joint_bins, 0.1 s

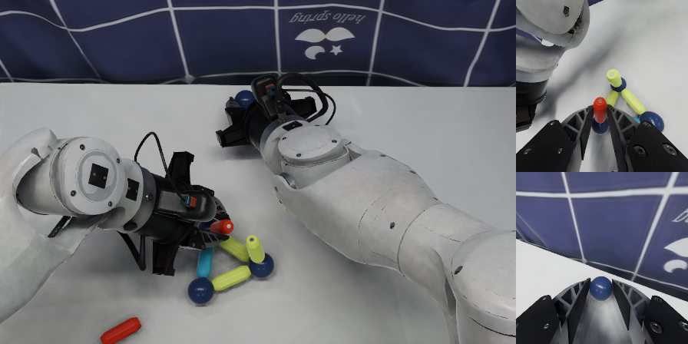R joints -29 -85 -12 -35 87 -3 -10, 660 29 20, 78 37 -50, 43 -90 0, 34. L joints 56 -51 -42 -90 8 14 -62, 435 61 60, 13 -57 -81, -96 14 -25, 18. Camera 104 6 815, 48 1 -88, 1 -100 0

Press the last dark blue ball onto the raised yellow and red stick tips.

128 128 128 128 128 128 127 65 128 128 128 128 128 128 128 12
